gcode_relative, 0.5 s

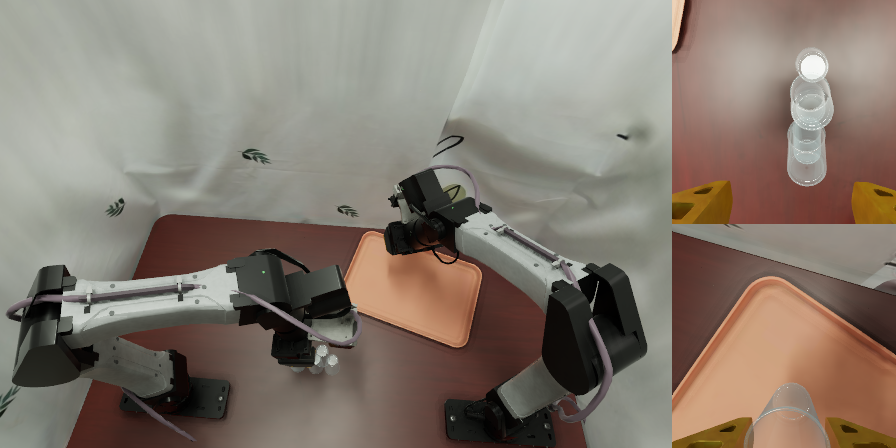R 328 -114 124, 38 23 -90, 34 -94 -9, 30. L 91 62 155, 8 -17 -98, -100 -3 -7, 52. Camera -138 4 871, 55 3 -83, 8 -100 2

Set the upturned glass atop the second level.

T1 G91 G1 X-28.8 Y18.7 Z13.4 A20.1 B4.9 C1.5 S28.4
T2 G91 G1 X20.0 Y9.0 Z9.3 A-19.2 B-0.5 C1.3 S51.9
